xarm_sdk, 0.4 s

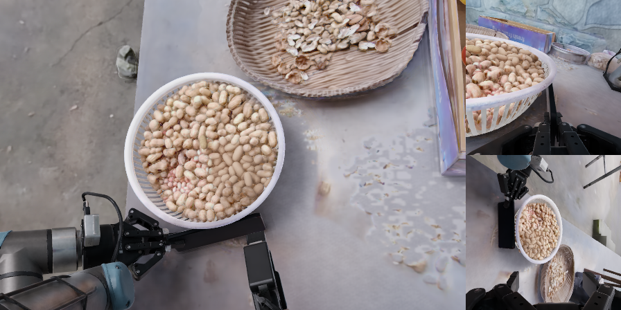R 235 1 317, 72 20 -67, 65 17 75, 88. L 281 180 55, 13 -90 -42, -94 -25 24, 9. Camera 197 -59 1021, 24 14 -96, 3 -99 -14
right.set_servo_cartesian([235.2, 0.5, 316.9, 131.8, -0.4, 104.9])
right.set_gripper_position(850)
left.set_servo_cartesian([280.9, 179.7, 55.5, 150.4, -60.8, -48.5])
left.set_gripper_position(89)

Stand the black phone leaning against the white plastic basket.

right.set_servo_cartesian([235.2, 0.5, 316.8, 131.9, -0.4, 104.9])
left.set_servo_cartesian([280.6, 179.5, 49.9, 150.3, -60.8, -48.4])
left.set_gripper_position(3)
